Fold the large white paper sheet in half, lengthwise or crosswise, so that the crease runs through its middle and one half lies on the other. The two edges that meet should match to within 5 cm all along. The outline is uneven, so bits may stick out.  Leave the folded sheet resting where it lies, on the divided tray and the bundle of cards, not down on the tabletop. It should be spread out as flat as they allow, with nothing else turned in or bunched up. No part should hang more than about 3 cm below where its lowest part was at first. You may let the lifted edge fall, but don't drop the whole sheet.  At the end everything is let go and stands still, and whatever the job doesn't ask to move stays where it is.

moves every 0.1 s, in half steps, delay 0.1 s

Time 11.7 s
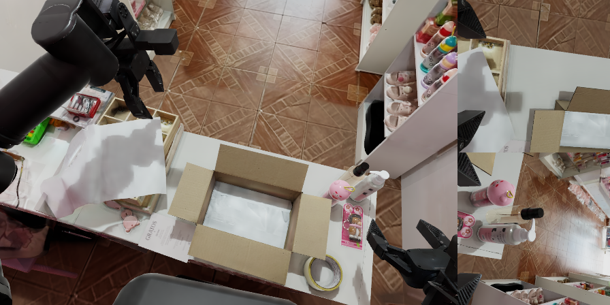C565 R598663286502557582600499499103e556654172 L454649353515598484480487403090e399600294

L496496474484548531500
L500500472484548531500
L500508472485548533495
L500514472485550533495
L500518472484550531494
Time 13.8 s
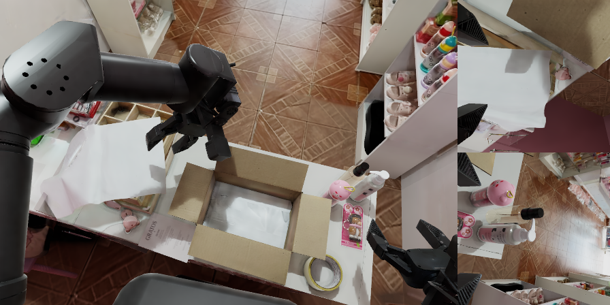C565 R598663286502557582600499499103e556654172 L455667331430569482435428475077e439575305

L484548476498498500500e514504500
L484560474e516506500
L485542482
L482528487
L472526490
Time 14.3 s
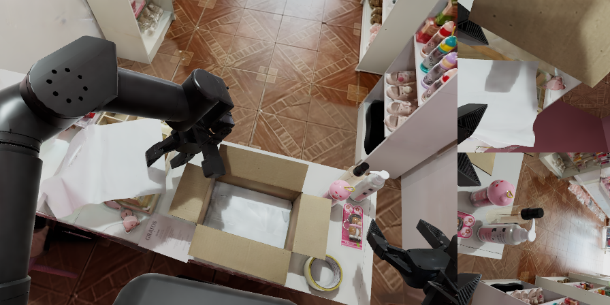C565 R598663286502557582600499499103e556654172 L452679326431569481435428475077e440578305

L470524488
L472520490
L487510494500498502492
L498502498500498502492e512494498
L506496501500500500477e516490498
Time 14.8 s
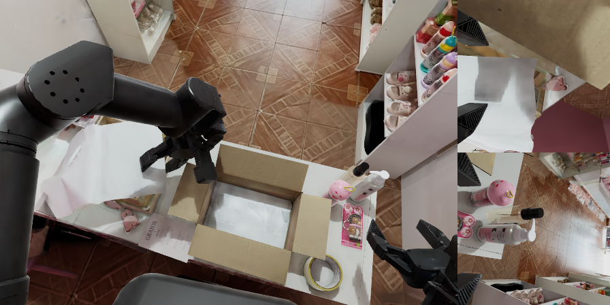C565 R598663286502557582600499499103e556654172 L447683324430569480436428475073e438579305

L509490507500502500481
L515486508500500500469
L521486507500500500478
L515476506500500500464
L507468503500500500470
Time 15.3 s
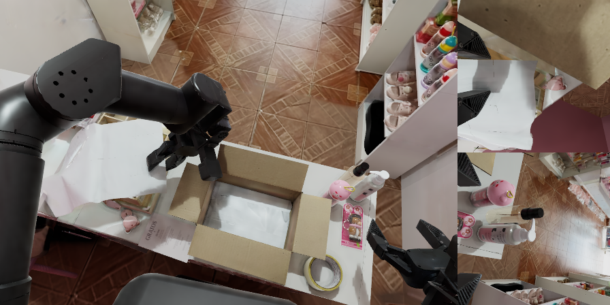C565 R598663286502557582600499499103e556654172 L450680325430569480436427475040e441577305

L496464501500500498465
L486462498500500498470
L477434497501500494474
L471408494502500488479e442410476
L480436501503498492486e461434482
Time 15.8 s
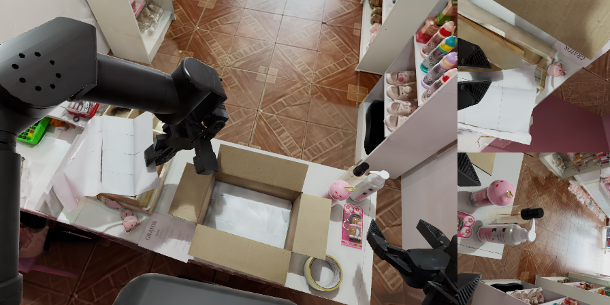C565 R598663286502557582600499499103e556654172 L448668324432571480434429476012e436569304

L491472507504500497493
L498498498500500500493
L498500498500500500493
hold
hold
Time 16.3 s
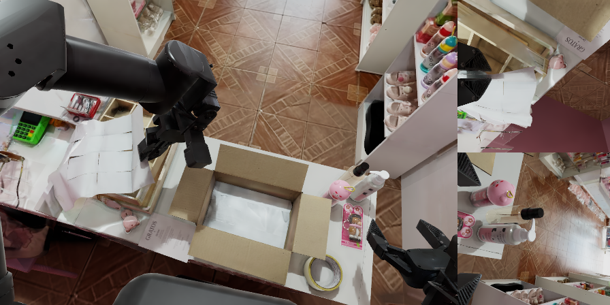C565 R598663286502557582600499499103e556654172 L446662325434573481432431475009e432561301

hold
hold
hold
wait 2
L496478499504498485493
L493456495506496469493
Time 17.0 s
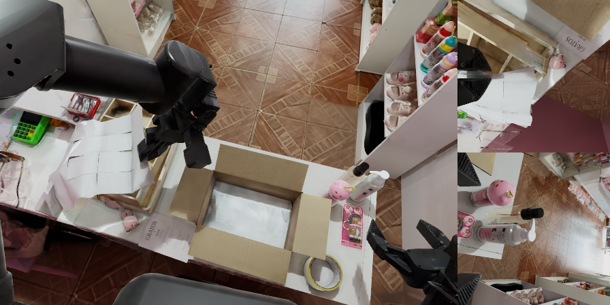C565 R598663286502557582600499499103e556654172 L446662324435574481431433474009e430560300

L488440498509494462493
L488442498511494462493
L483448496509496462493e396466442
L479452495509496462493e394482437
L473458496511494464493
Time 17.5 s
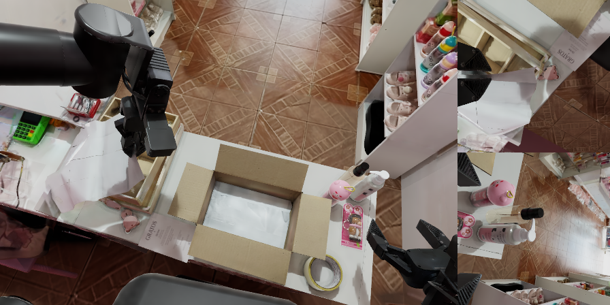C565 R598663286502557582600499499103e556654172 L443650323463591485414460468009e405552289

L473464494511494462493
L468468491508496460493
L466472489510496460493
L460476488511496462493
L458478488510498460493
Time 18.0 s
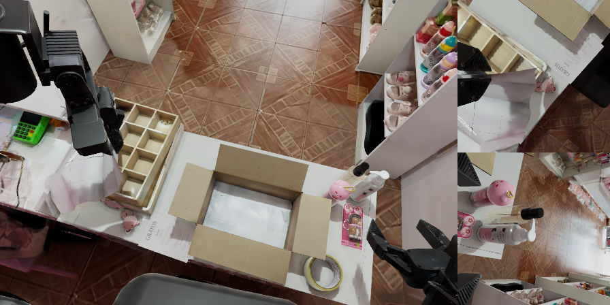C565 R598663286502557582600499499103e556654172 L434642320494599492407491464009e378563270

L456480490510498458493e433698417
L458482492512496456493e467700424
L454490493512496456493
L446498488508496458493
L446502488508496458493
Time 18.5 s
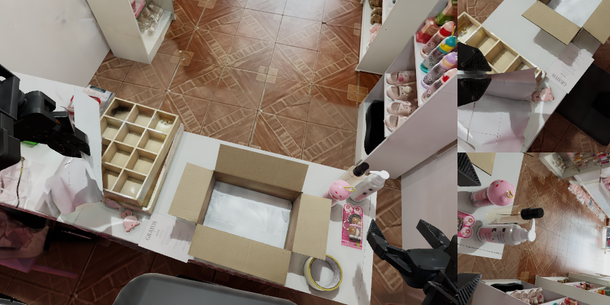C565 R598663286502557582600499499103e556654172 L421638317527596501410526465009e366602251

L444508488509496462493
L464510491503496479493
L469512493501496482493e494494475
L469508493505500477493e491486477
L460516490501498482493
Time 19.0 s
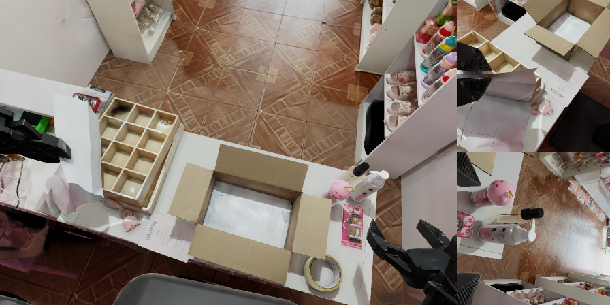C565 R598663286502557582600499499103e556654172 L411639315552585507421552468009e366610242

L477510493501498490493
L483508496502498490493
L485506496502500488493e491474495
L483508496502498490493e487464496
L479512493499500496493
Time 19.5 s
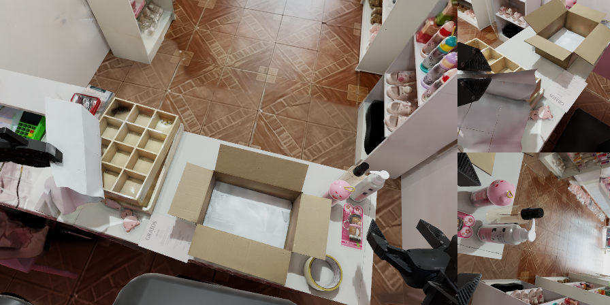C565 R598663286502557582600499499103e556654172 L406640313563577510429563469009e365609239

L481512495499500494493
L486508498501500490493
L486504498501500492493
L490502499e497486505
Le496486503
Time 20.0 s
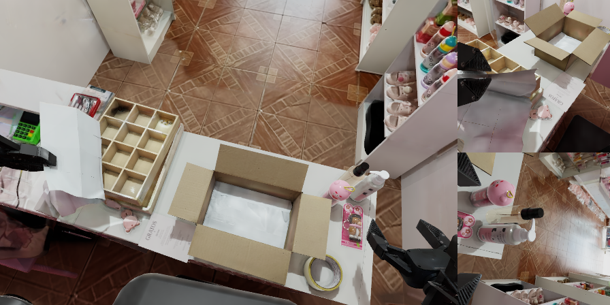C565 R598663286502557582600499499103e556654172 L403642312568572511433568470009e364606239

hold
hold
hold
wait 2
L498498500500500500523
L496496501500500500523
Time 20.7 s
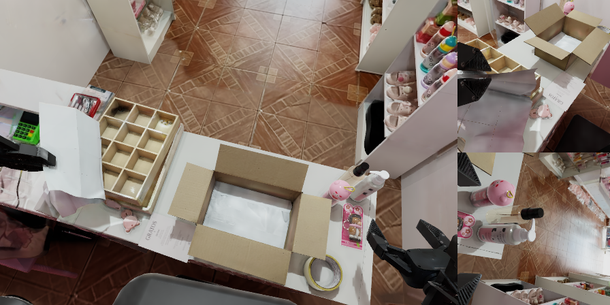C565 R598663286502557582600499499103e556654172 L402642312568573511433567469010e364604240

L486484498499500508533
L475474496497500519522
L469464494496500525513
L462460491496500527500e491450495
L479474495498502514500e493460497
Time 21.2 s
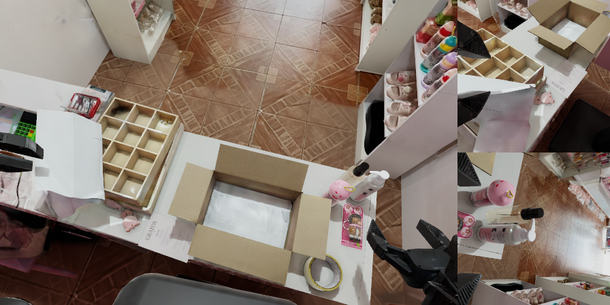C565 R598663286502557582600499499103e556654172 L396636312557582510424557468044e363600239

L495498495495502505500
L499504496
hold
hold
hold
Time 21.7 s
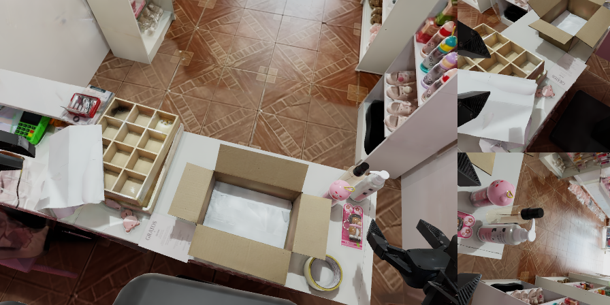C565 R598663286502557582600499499103e556654172 L394634311553584508422553467045e362596239

hold
hold
hold
hold
hold
